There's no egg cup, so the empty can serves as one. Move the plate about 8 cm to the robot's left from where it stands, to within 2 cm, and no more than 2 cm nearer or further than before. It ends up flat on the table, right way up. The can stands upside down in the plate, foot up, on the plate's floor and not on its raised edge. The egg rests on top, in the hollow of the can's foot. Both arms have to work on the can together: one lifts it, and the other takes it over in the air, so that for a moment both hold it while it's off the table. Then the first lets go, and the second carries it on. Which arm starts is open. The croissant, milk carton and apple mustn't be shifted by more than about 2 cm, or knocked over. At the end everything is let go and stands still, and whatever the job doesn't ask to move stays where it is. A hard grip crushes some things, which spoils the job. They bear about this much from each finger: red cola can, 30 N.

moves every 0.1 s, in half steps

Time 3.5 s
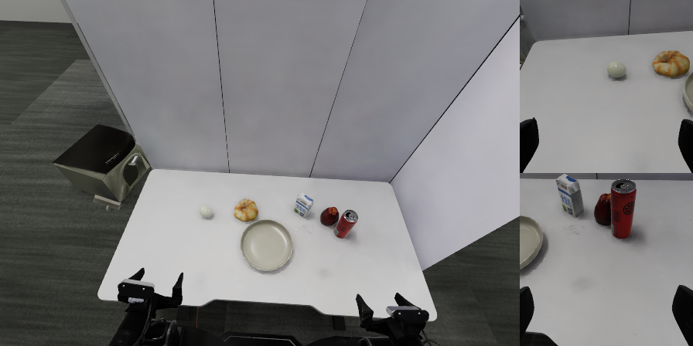C551 R585679289494551586600505505100 L438676302506547588599505491100

L509496517492502495495
L518494533483506491495
L539492563471508484487
L556488588464510476489
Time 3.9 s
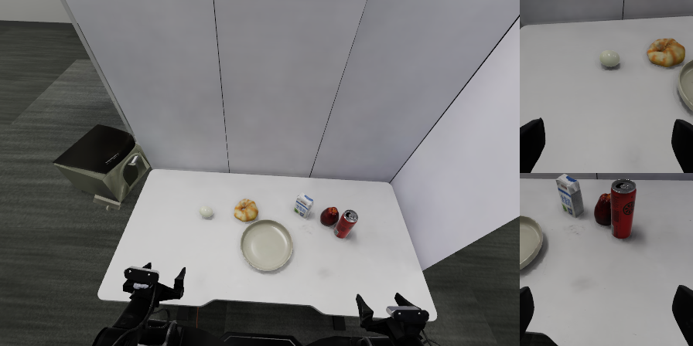C551 R585679289494551586600505505100 L441677308510559580599499488088

L574500607458510477485
L582514615456510479490
L588534610459504483487
L586550606461502487491
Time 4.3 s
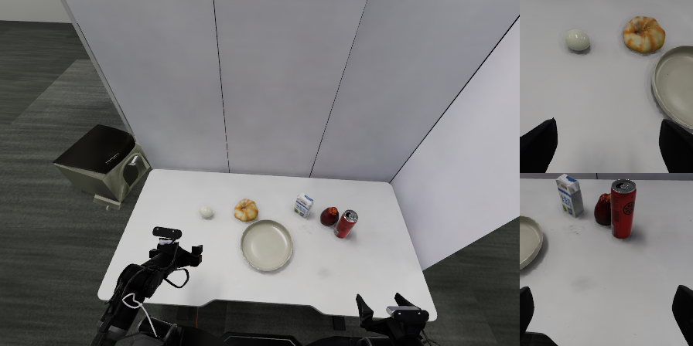C551 R585679289494551586600505505100 L453681325520577561598487485070

L591566592461500487488
L592576584463498489492
L593586570465498490489
L593594562468496494492
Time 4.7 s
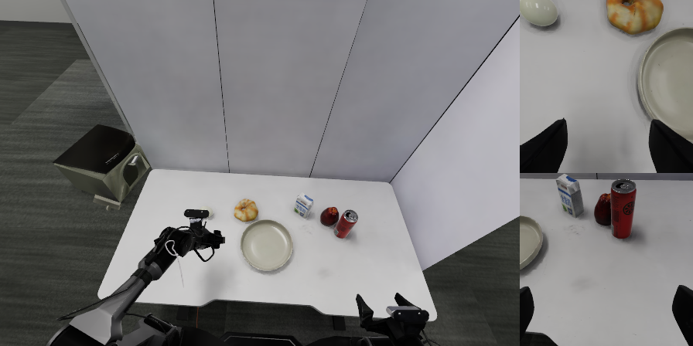C551 R585679289494551586600505505100 L467697337522589540597480489055

L588602550470496496490
L585608542470494498493
L576606529474494500492
L568598519478494500494
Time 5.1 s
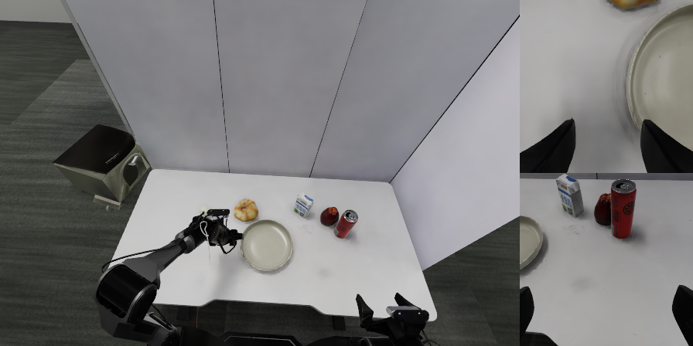C551 R585679289494551586600505505100 L479715342520595524598481495044

L553576512484496499495
L541556509488496499500
L529530508494498498500
L519512507
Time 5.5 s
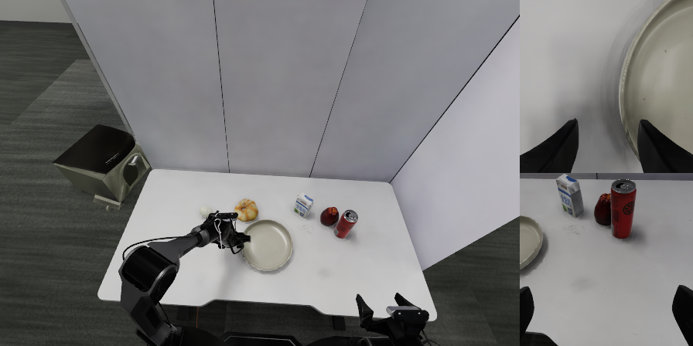C551 R585679289494551586600505505100 L483724343518597517598482497041

L512502505
L510498505
L510498505
L510498505
L508498503
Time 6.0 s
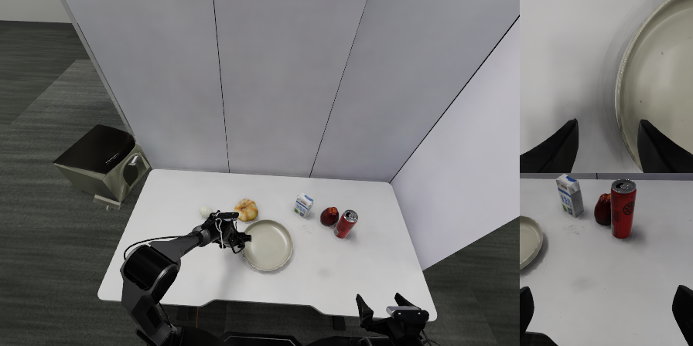C551 R585679289494551586600505505100 L484724343519597517598481498041

L506500502
hold
hold
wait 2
L505516508500500500495
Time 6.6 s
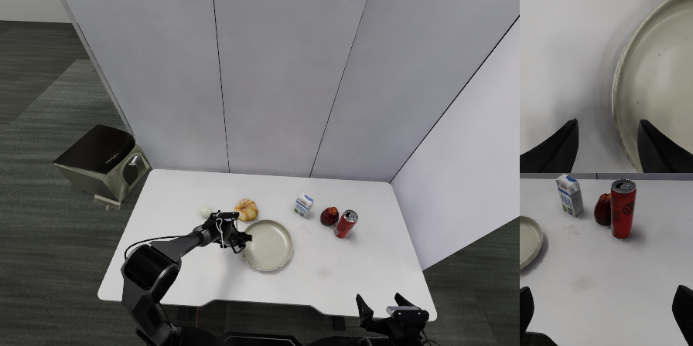C551 R585679289494551586600505505100 L485725344520596518598481498039

L509530513500500500495
L509530513
L509528513502500500494
L509524511502500500494
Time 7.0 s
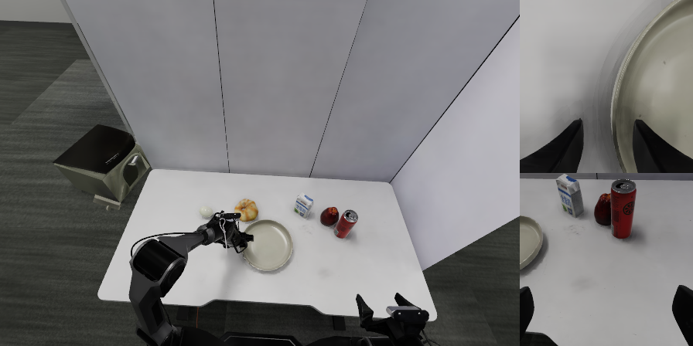C551 R585679289494551586600505505100 L486730346519597518598480499032

L509522511
L507520510
L507516508
L505516508
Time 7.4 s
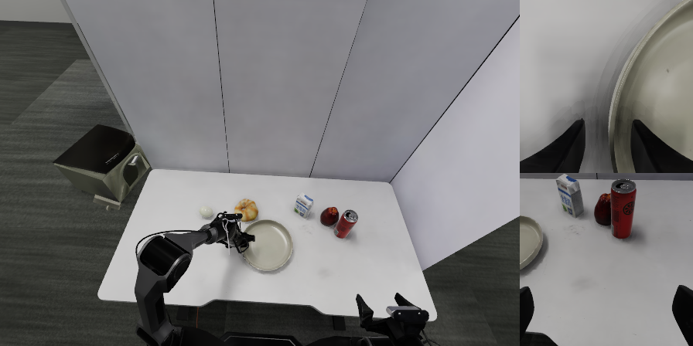C551 R585679289494551586600505505100 L487733347519596518598481499031

L505516508
L505514508
L502510504500502500469
L502504502500502500469
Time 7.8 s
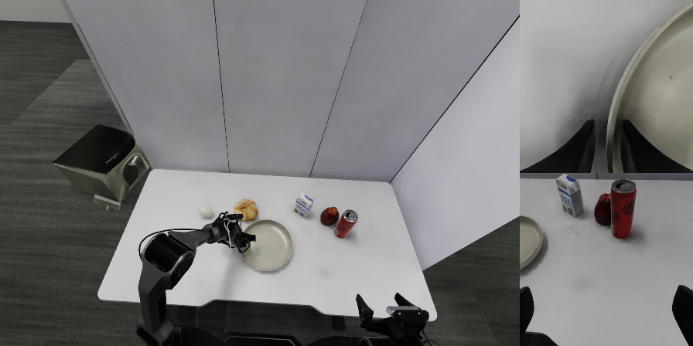C551 R585679289494551586600505505100 L488735348520596518598480500012

L500500500500502500484
L496504498500502502492
L496504496500502502493
L496504496498502502493
L496504496
L496504496
L496504498
L498502498
L498502496
L498502498
L498502498
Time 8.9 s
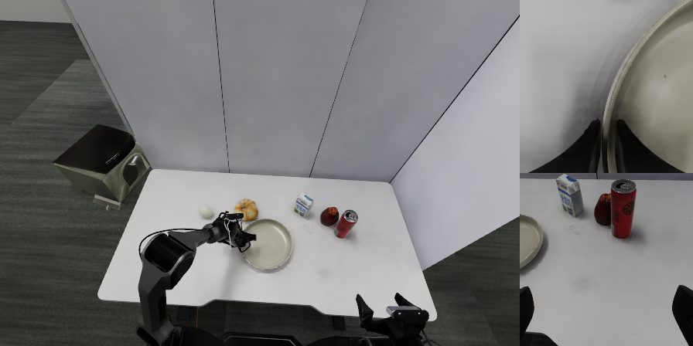C551 R585679289494551586600505505100 L489735349520596519598479499008

L498502498
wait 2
L486488499
L474476498
L451476493
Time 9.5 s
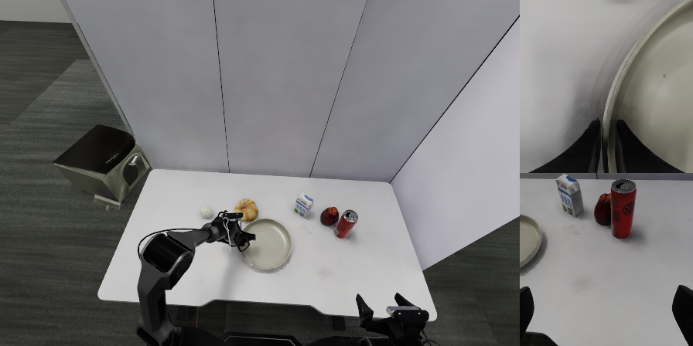C551 R585679289494551586600505505100 L487734349520596518598480498008

L433480491
L449488492
L451492493
L453492493
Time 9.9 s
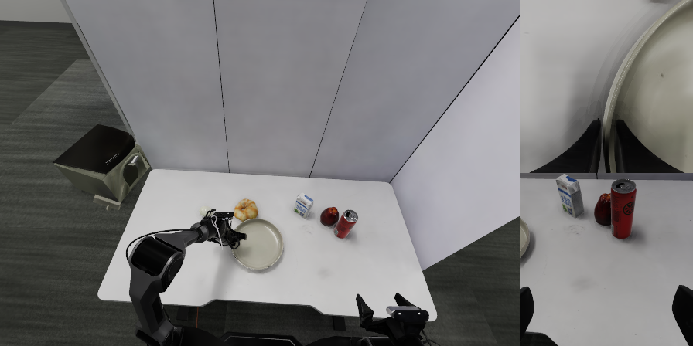C551 R585679289494551586600505505100 L478732348520596518598480498007

L451494493
L464494495
L472500494
L475506494
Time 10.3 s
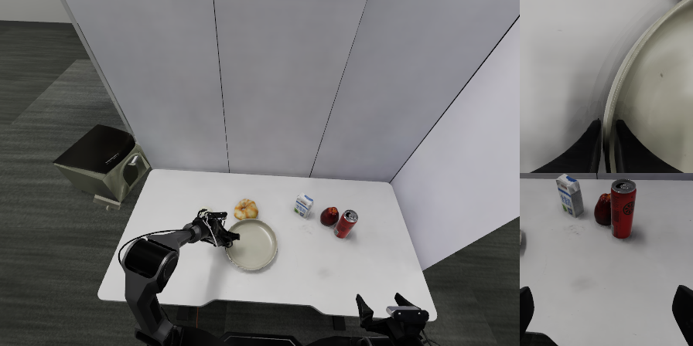C551 R585679289494551586600505505100 L473732348521596517598479499007

L477508494
L477510494
L477512494
L475512494
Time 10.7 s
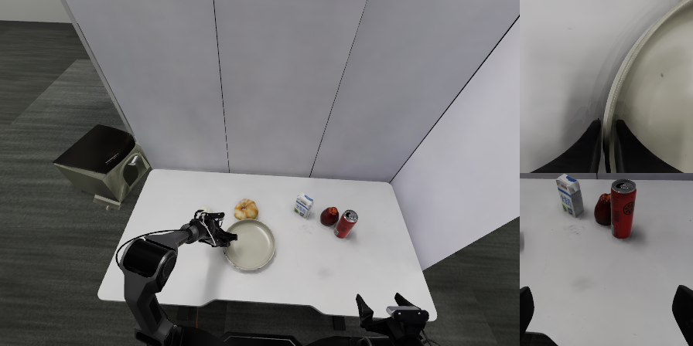C551 R585679289494551586600505505100 L471733348521596518598478499007

L475514492
L477514492
L481512491500500502524
L485510493500500502524
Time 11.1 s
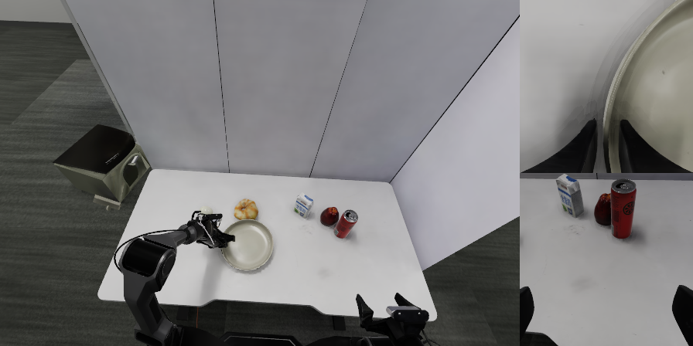C551 R585679289494551586600505505100 L469735347521596517598479498021

L490506495500500502516
L496498504
L496496506
L496496506
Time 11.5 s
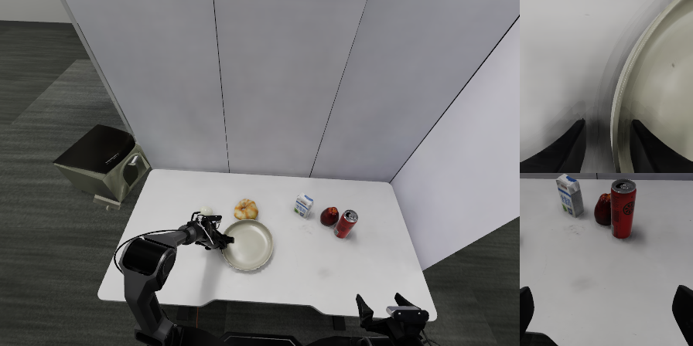C551 R585679289494551586600505505100 L468735346521597516598479498029

L498496504
L500496504
L500496502
L500496502
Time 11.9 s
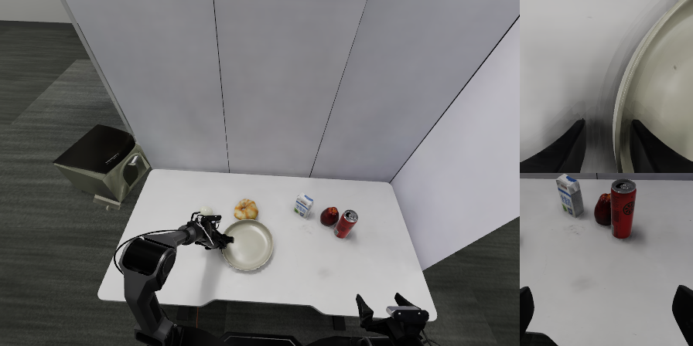C551 R585679289494551586600505505100 L468735346521596517598480498029

L500496502
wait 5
R509494513494506502500 L496476494
R520488527486514507500 L491454491
R534478558479526512500 L493418488497494492510
